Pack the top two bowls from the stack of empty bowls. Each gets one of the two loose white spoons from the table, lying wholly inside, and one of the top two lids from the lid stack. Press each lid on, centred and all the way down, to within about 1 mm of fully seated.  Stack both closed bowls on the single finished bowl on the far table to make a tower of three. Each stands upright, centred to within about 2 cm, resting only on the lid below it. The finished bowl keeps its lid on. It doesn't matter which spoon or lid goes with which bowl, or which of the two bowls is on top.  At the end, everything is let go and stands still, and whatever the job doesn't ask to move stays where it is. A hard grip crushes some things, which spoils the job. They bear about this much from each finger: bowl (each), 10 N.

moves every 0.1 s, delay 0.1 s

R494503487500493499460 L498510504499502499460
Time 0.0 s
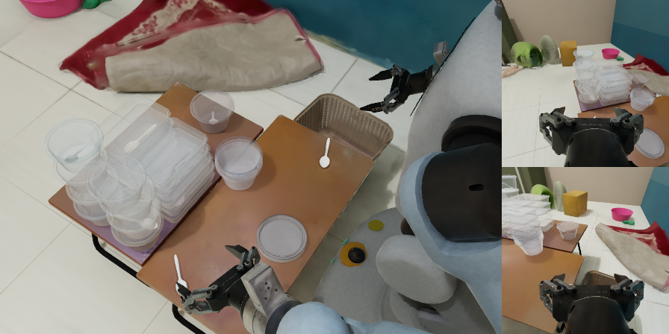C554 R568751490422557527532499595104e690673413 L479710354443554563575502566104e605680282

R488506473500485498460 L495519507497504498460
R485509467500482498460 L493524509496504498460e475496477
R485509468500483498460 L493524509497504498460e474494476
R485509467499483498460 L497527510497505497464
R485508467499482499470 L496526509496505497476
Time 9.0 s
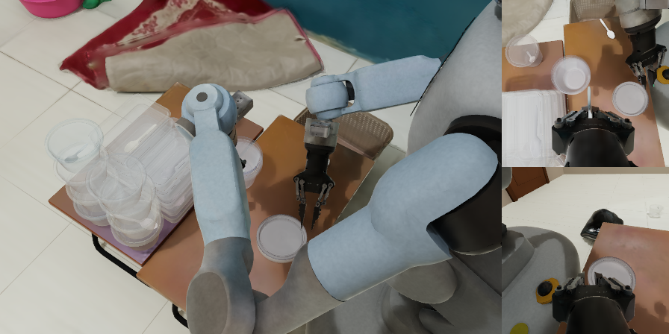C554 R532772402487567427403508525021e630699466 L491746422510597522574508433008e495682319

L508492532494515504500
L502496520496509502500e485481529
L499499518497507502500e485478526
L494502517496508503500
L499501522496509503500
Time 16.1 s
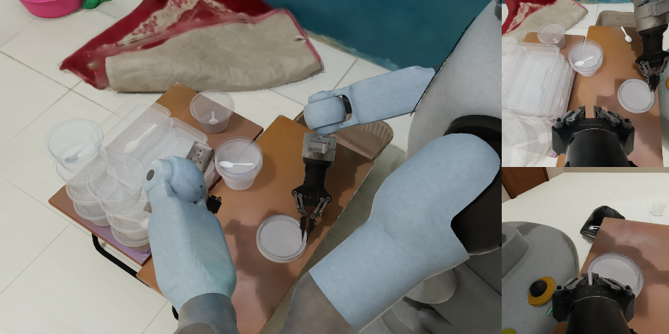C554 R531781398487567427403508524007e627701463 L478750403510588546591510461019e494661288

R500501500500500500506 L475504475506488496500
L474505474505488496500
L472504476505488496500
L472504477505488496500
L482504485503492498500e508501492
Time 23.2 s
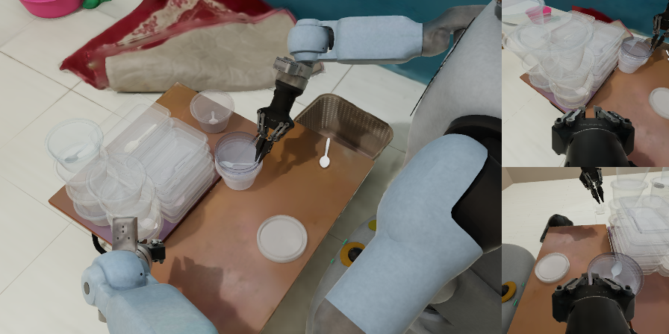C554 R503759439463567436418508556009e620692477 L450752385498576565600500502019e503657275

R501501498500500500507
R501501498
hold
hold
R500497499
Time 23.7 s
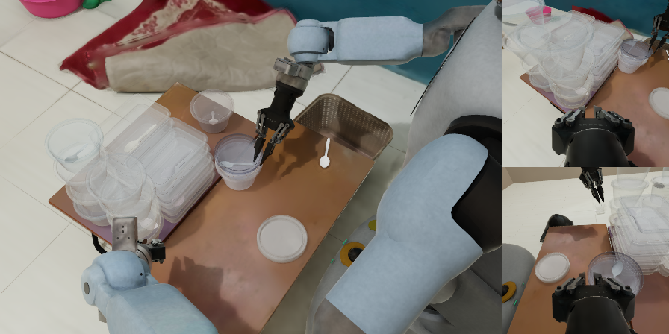C554 R503759439463567436418508556017e620692477 L450752385498576565600500502019e503657275

R500494500
R500489501
R500486502
R499489502
R499494502e500495505
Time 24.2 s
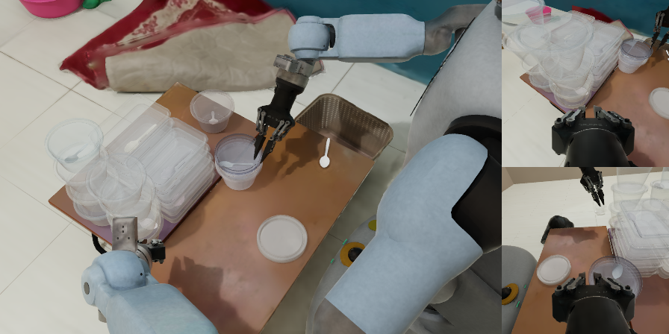C554 R503756439463567436418508556017e621692477 L450752385498576565600500502019e503657275

R501498502
R501500502
hold
hold
R489501508
R479502515
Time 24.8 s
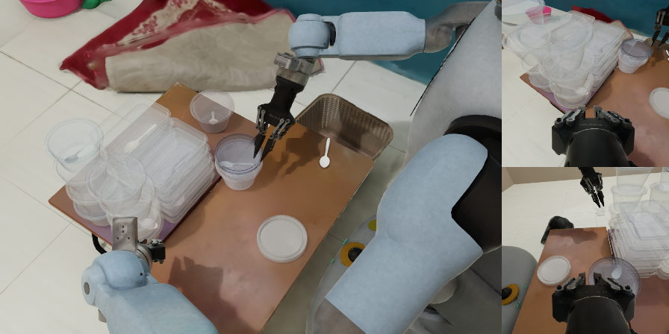C554 R502755439463567436418508556017e620691478 L450752385498576565600500502019e503657275

R473504519
R475506519
R484511513
R492515507
R499516502
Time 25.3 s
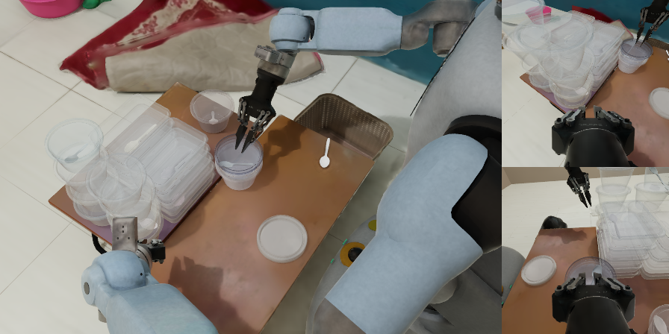C554 R492757446463567436418507556017e609690478 L450752385498576565600500502019e503657275

R499511501
R500506501
R501504501
R500499500e500495505
R500497500e500494507
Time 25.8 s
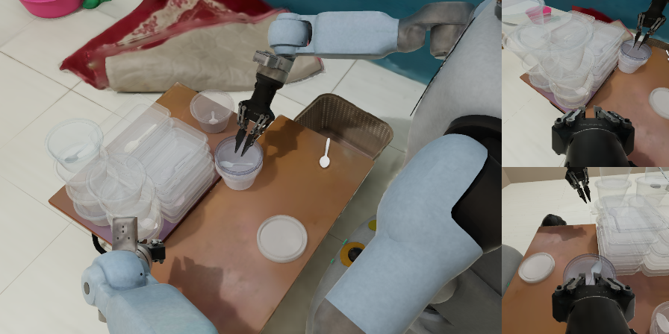C554 R491760446463567436418508556017e608691478 L450752385498576565600500502019e503657275

R509491498
R518485495
R523483492
R522482492
R521481491
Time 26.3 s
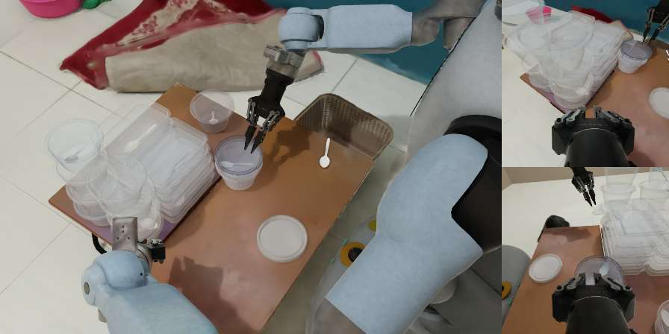C554 R497756445463568436418508556017e615688481 L450752385498576565600500502019e503657275

R522482492
R513489494
R504496497
R500500499
hold
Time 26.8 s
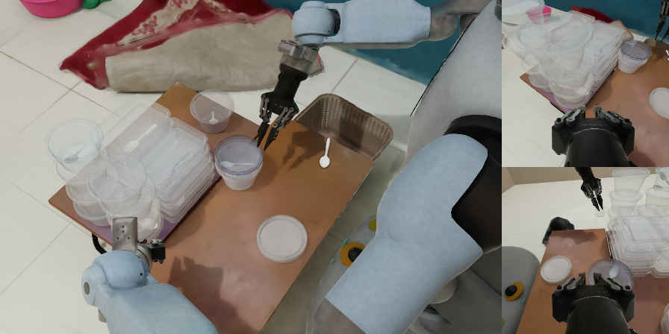C554 R505749443463567436418508556017e623687482 L450752385498576565600500502019e503657275

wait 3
R498509496
R495519491
R496526489
R498528491
R500521497
R501515499
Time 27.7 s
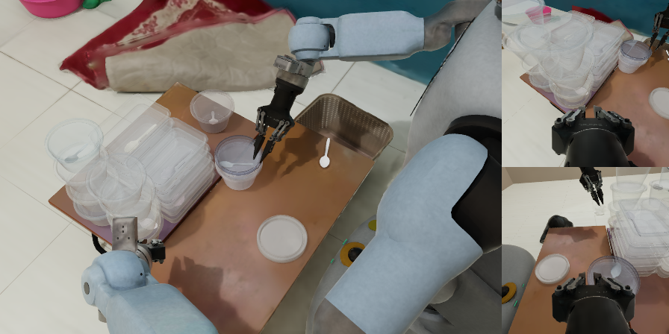C554 R503758439462567436418507556017e621690479 L450752385498576565600500502019e503657275

R500508500500500500495
R500504499500500500495
R501502499500499500493
R501502499500499500494
R501502499500500499495
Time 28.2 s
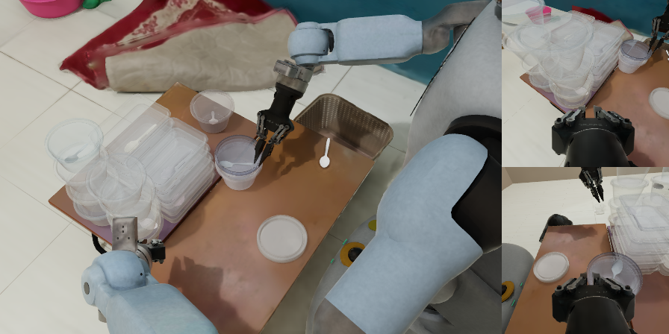C554 R503761439462567436418507556011e620691479 L450752385498576565600500502019e503657275

R501501500500500499495
R501501500500500500495
R501501500500500500495
R501501500500500500495
R501496500500500500506
R501492500
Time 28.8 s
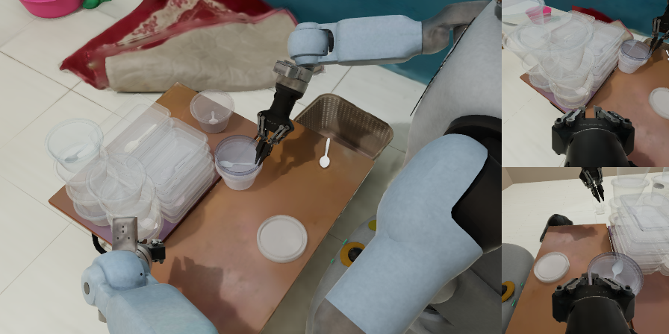C554 R503761439463567436418508556007e620690479 L450752385498576565600500502019e503657275

R500479500
R499468500
R497456501
R497452500
R496468500
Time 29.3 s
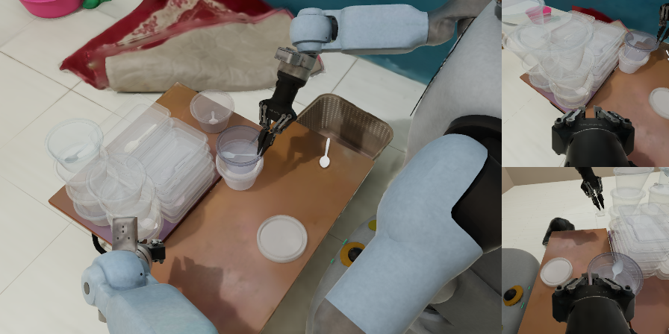C554 R504751439463568436418509556007e622688481 L450752385498576565600500502019e503657275

R497486500
R500497500
R500497500
R500497500
R499497500
R499498500
hold
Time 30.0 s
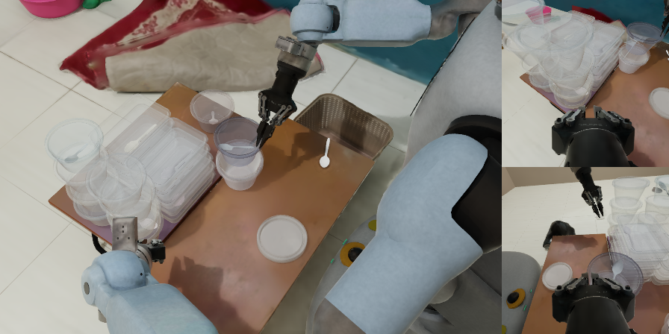C554 R503744439463567436418508556007e622686483 L450752385498576565600500502019e503657275

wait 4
R497496513500503500500
R494493527500506500500
R492494537501508500500
R491496536500508500500
R488499534500508500500
R485500534501508499500
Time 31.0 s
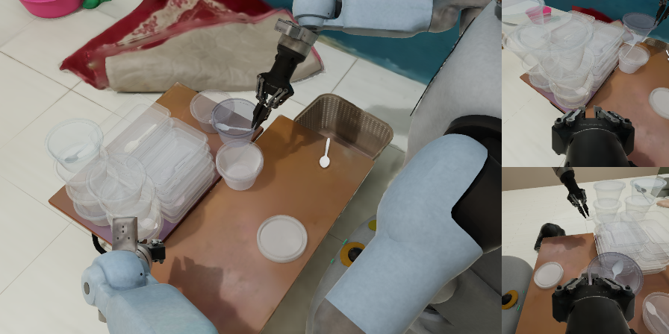C554 R499740452456567440424508564007e623685484 L450752385498576565600500502019e503657275

R482502532500508499500
R479502530500507500500
R479506530500507500500
R479506530500507501500
R480507530500507500500
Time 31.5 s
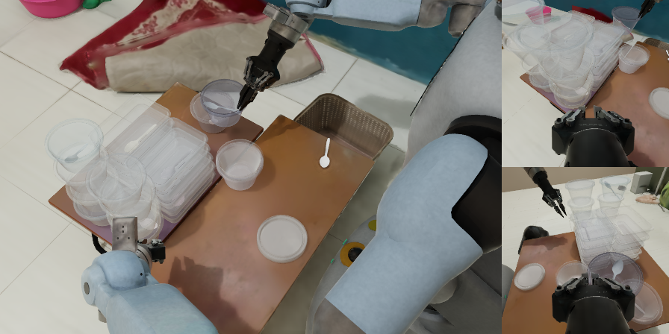C554 R490741467449567446432508573007e617684485 L450752385498576565600500502019e503657275

R480508530500507500500
R480508530501507500500
R483510528501506500500
R489507518500503500500
R495513509
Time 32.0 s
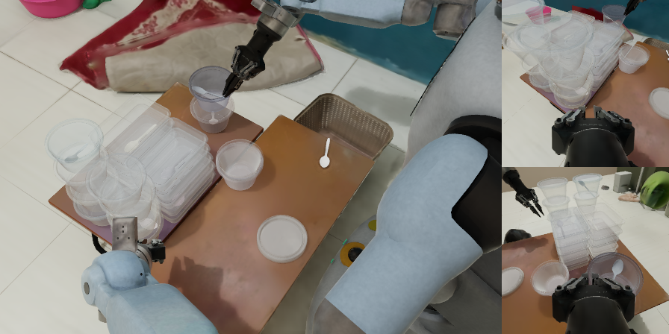C554 R481744480444567452441508580007e609684485 L450752385498576565600500502019e503657275

R498518503
R500518500500501499500
R500513501
R501512500
R501509499
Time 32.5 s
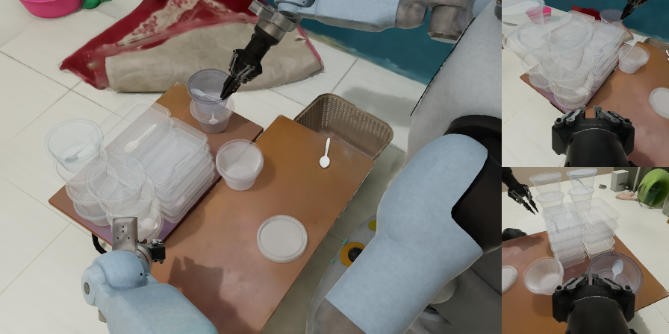C554 R480750482443567452442508581007e607685484 L450752385498576565600500502019e503657275

R501506499
R500504499500500500514
R500503499500500500511
R501503499500500500507
R501503499
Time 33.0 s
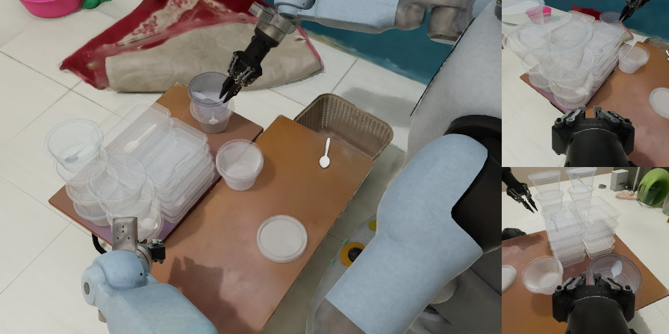C554 R480751482443567452442508581017e606685483 L450752385498576565600500502019e503657275

R501502499
hold
R500498499
R500495499
R500489500
R501485501
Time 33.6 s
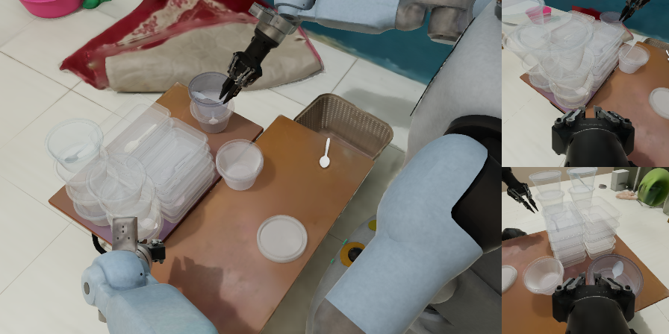C554 R480751482443567452442508581017e607685483 L450752385498576565600500502019e503657275

R500489502
R499494501
R500497501
R500497501
R500497501
R500497501
R500498501
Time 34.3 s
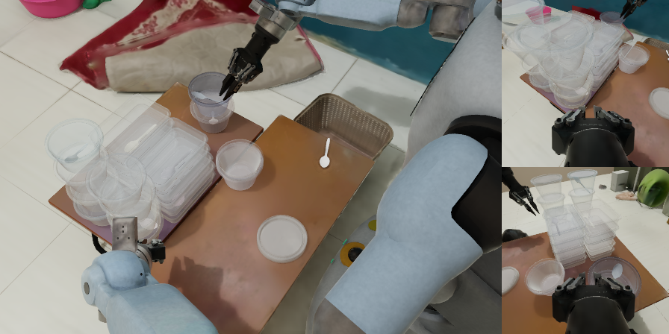C554 R480748482443567452442508581017e608684484 L450752385498576565600500502019e503657275

hold
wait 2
R513497496503496498508
R526495491506493497508
R532497488508492496506
R534501485508491496500
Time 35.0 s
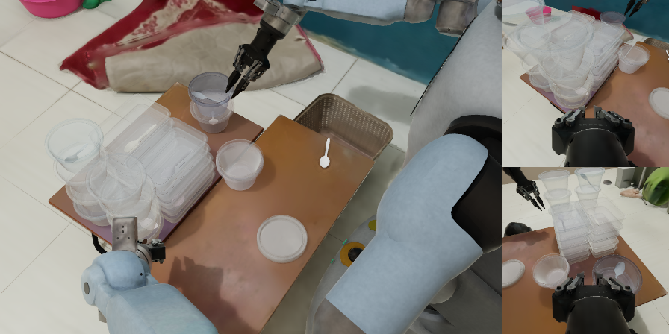C554 R487746481448571453438505578024e612682486 L450752385498576565600500502019e503657275

R534503485508491496500
R535505488508491496500
R534508487507490495500
R534510489507491495500
R533513490508491496500
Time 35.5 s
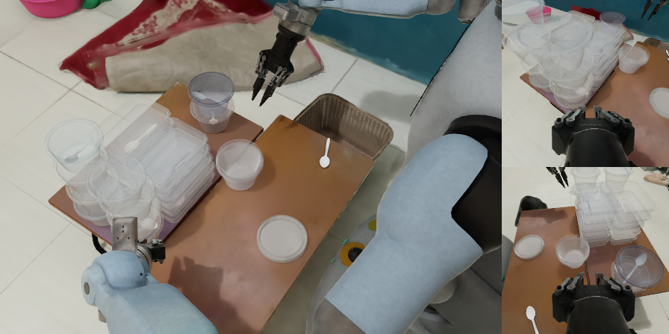C554 R502747477459580456428501569025e622678490 L450752385498576565600500502019e503657275

R533516492508490496500
R532518491508490495500
R531519493508490495500
R530521493508490495500
R530522494508490495500
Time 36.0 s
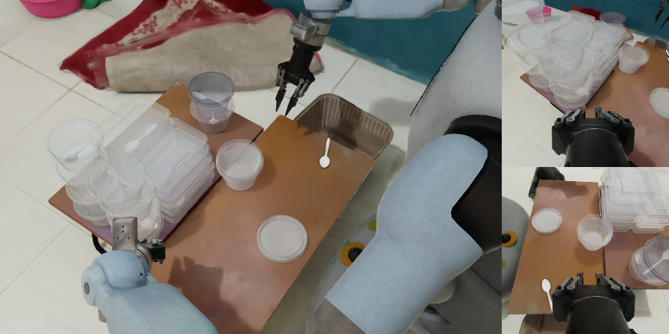C554 R519755474473590465417497555025e630674492 L450752385498576565600500502019e503657275

R530522492508490495500
R530522492508490495500
R530522491508490495500
R530521492509490495500
R519513493505494497500
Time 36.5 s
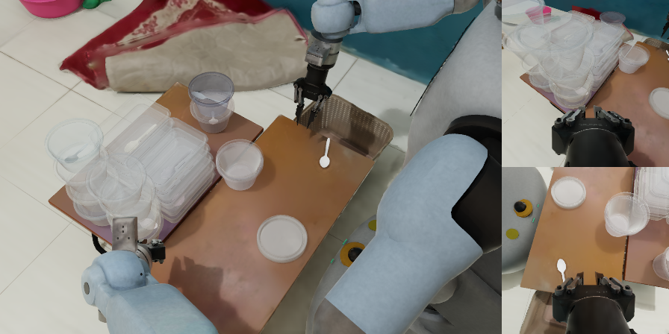C554 R532764473485596475409497542025e633672493 L450752385498576565600500502019e503657275

R517510492504494497500
R518511496505494497500e502494504
R520511492505493496500e502494504
R511506497503496498500
R508504495502497499500
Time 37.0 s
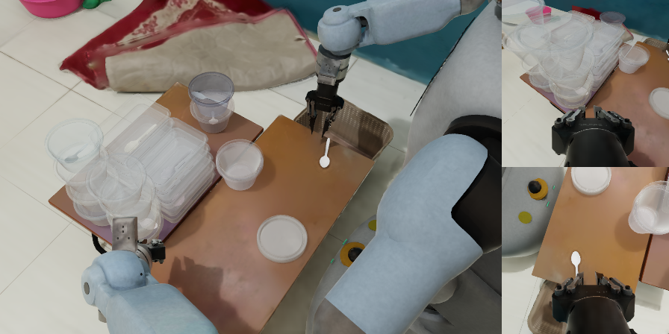C554 R542770470493598483405499530025e635670494 L450752385498576565600500502019e503657275

R510505497503497499500
R511505495503496498500
R510505496502497498500
R508504496502497499500
R508504497502498499500
